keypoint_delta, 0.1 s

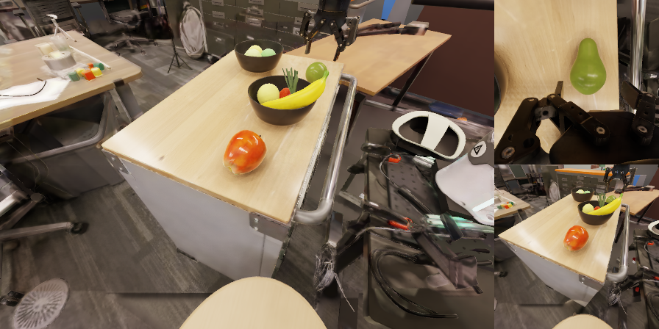R 215 230 630, 0 100 0, 80 0 -60, 84. Camera 310, -1 75 67, 100 1 0

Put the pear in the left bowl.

R500547500505501500494500500
